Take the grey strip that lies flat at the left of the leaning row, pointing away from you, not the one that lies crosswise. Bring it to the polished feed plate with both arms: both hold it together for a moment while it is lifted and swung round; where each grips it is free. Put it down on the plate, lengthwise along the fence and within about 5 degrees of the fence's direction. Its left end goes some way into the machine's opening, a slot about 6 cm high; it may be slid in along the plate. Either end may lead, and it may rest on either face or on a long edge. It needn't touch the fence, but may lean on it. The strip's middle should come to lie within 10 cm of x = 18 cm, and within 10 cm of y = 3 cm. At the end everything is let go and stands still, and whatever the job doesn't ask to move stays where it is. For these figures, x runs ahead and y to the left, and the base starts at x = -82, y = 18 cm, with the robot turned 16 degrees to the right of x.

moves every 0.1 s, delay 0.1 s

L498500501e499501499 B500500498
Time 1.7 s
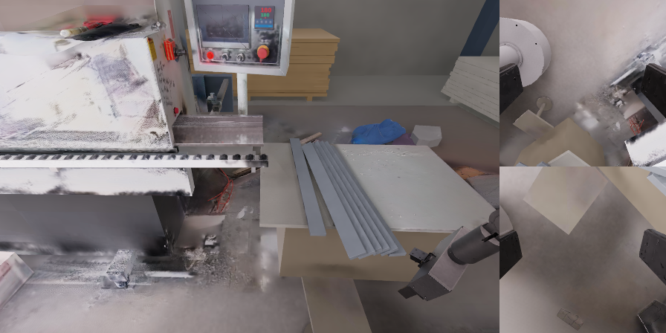C536 R609654335501597524578485561094e640639284 L375580302500600500427500569094e354472233 E500536

L493499506503500500500e495503495
R500499502 L484498511506499500500e489507489
L476497516509499499500e484511484
L468496521511498499500e479515480
L460496524513497499500e474520477
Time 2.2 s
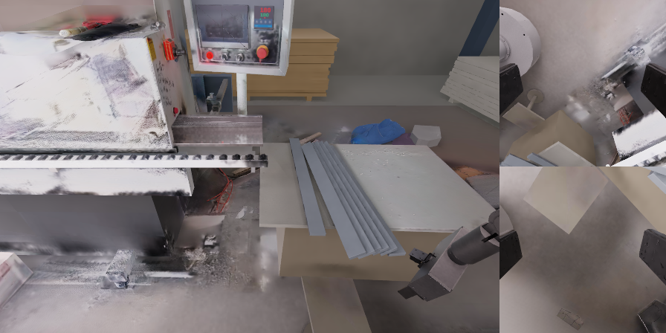C536 R609655334501597523578485561094e640639283 L367580308502599511425494566094e349476228 E500536

L453498526516497499500e470527473
L447500526517497499500e467533471
L444502527518498499500e464540472
L440506528519498499500e462548473
L440512530519499499500e461555478
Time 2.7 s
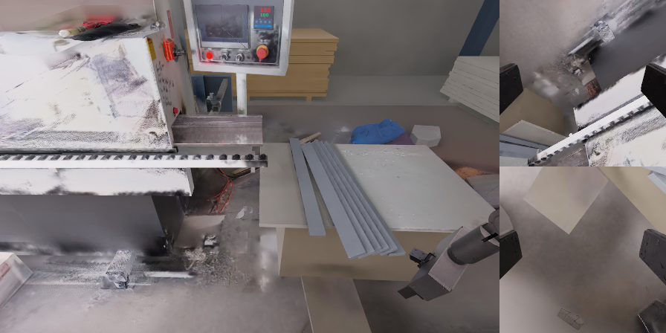C536 R609655335501597523578485561094e640639284 L339580322502591541420477556094e332493214 E500536

L442518532519499500500e461563483
L449523535519501501500e463569489
L459529542519504502500e465575498
L472534549518506503500e468578510
L487535557519508504500e473580521
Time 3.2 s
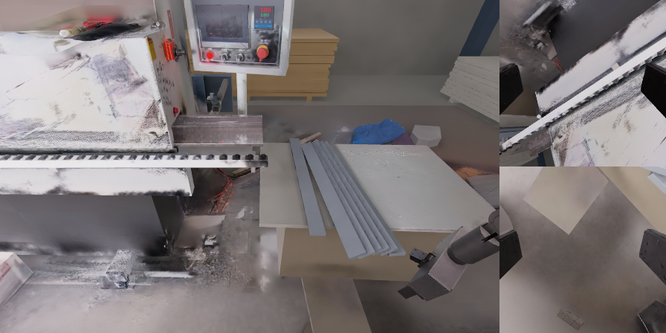C536 R609654335501597523578485561094e640639284 L311594342502572570421459545094e313528210 E500536

L507533568519512505500e478580534
L529527578520515508500e484577548
L554521584520518509500e492570560
L577506588521522512500e500561572
L602491588523525513500e508550582
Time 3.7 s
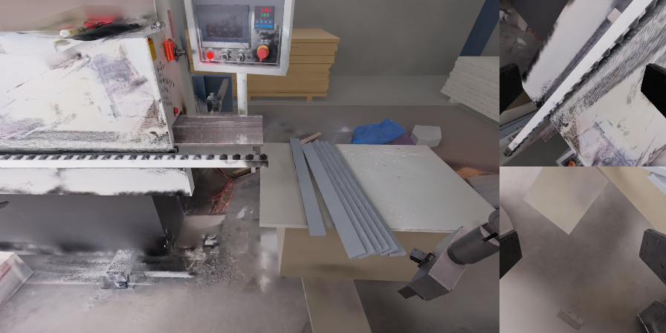C536 R609654335501597523578485561094e640639284 L324609381516544588440433544094e305567233 E500536

L625475581526527516500e517536589
L645463568527530518500e526521594
L661451550530533522500e535505596
L668447527531534521500e543492592
L600468509518520512500e527491552
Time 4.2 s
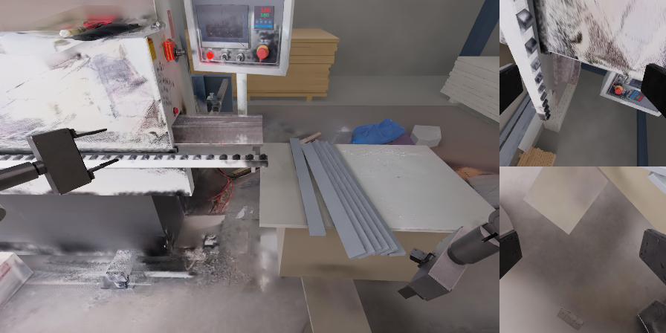C536 R609654335501597523578485561094e640639284 L398593416557511582488403522093e317579279 E500536

L602472493520521515500e531483549
L645464477529531523500e549466567
L661469454533537527500e561452570
L645482438535538529500e566442559
L623507428532538530500e569437547
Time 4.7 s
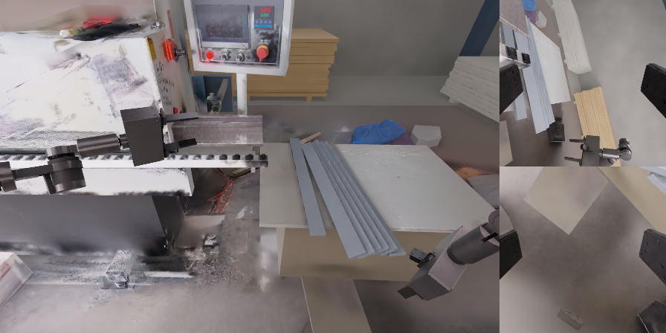C536 R609654335500597524578485561094e640639284 L469578404590509543524408468094e342563312 E500536

L596522426531537531500e571433534
L567538431530536534500e571431521
L538547441527533534500e570435510
L511553456526531535500e568437500
L489550471523528535500e566443492
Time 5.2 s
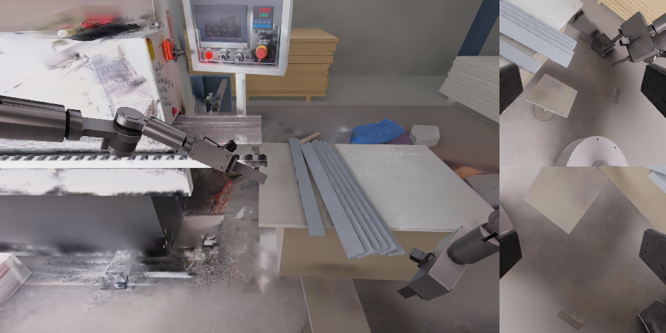C536 R609654335500597524578485561094e640639284 L506597369583556498525460412094e378528326 E500536

L469544487521524536500e562449485
L456534499518521535500e558456481
L448521510517517533500e553462477
L444510515514514531500e547468476
L445499518512511528500e541475477
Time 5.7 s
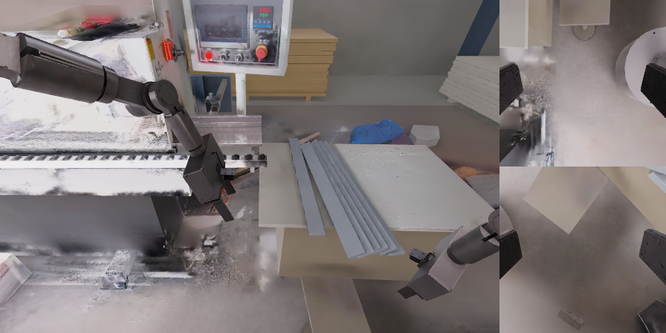C536 R609654335500597524578485561094e640639284 L484615367530595501499501400094e409504317 E500536

L451491518510508524500e534480479
L458486517509506520500e528485481
L466486514507505516500e522489485
L477488510504504511500e515493490
L488493505502502506500e509497494
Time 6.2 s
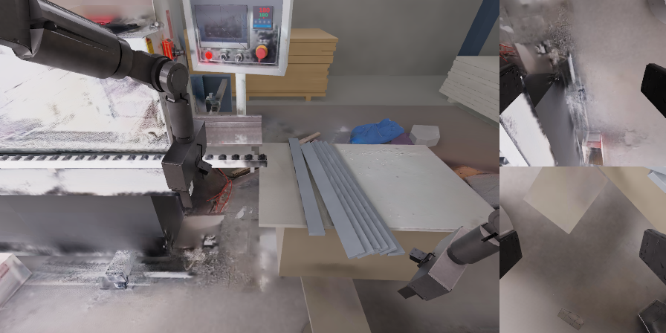C536 R609654335500597524578485561094e640639284 L460610375493599515484514402094e425494307 E500536

L497499501e503499498
hold
L502501499
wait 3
R495501501e497501501
R480504504500501502500e490502505
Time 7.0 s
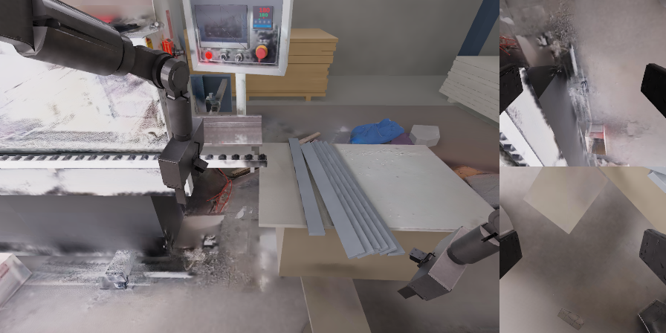C536 R608655335500597523578485561094e639639284 L458608376489598516483514403094e427494306 E500536

R461508507500501503500e479505509
R443511509501501504500e469506512
R425512509502501505500e461506515
R413512505502500506500e455505516
R404511499502500506500e449503516
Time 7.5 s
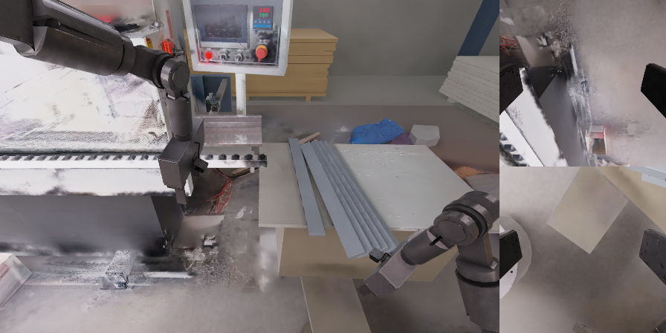C536 R580660338494597525581490558094e625641290 L458608376489598516483514403094e427494306 E500536

R399508493502500507500e446501516
R398504486503500507500e445498514
R401503480504499506500e446495512
R408501475504498506500e448493509
R417500472504499506500e453492507
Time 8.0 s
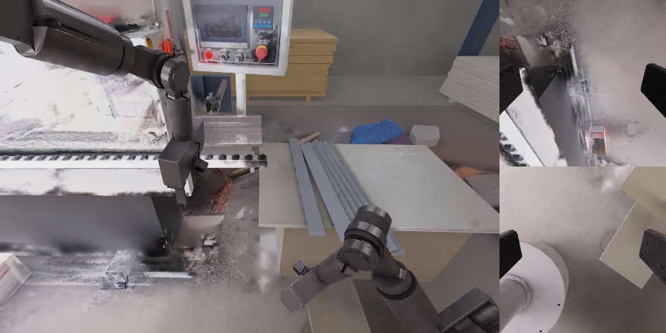C536 R528664332483594530583497556094e598641297 L458608376489598516483514403094e427494306 E500536

R429499472504499505500e458491505
R444499474504498504500e466492503
R460499480503499503500e476494502
R477499488e485496501
R491499496e495498501
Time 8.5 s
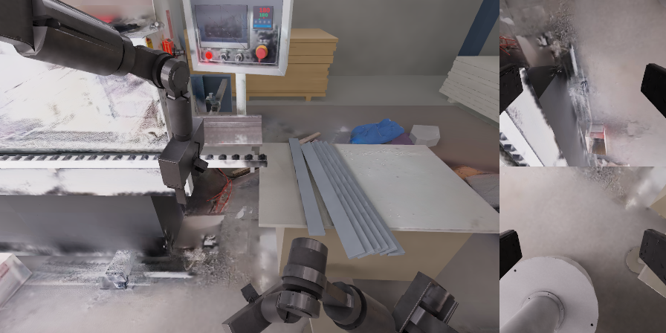C536 R498663319475590535582500557094e580637299 L458608376489598516483514403094e427494306 E500536

R498499499
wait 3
B505501496
B510502492
B514502488
B517503486
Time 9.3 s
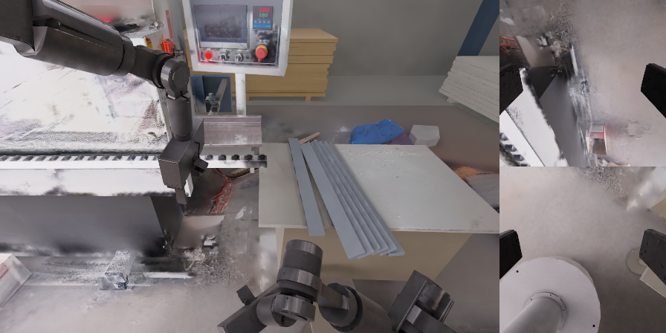C536 R496663319475590535582500557094e578637299 L458608376489598516483514403094e427494306 E500536

B518504485
B519504485
B519504485
B519504485
B519504485
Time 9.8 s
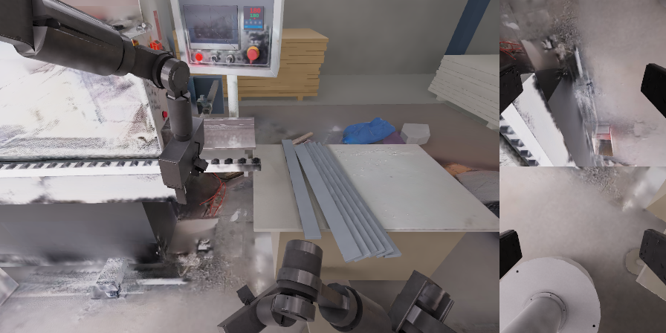C536 R496663319475590535582500557094e578637299 L458608376489598516483514403094e427494306 E500536

B518504485
B518504485
B518504484
B518504484
B519504485
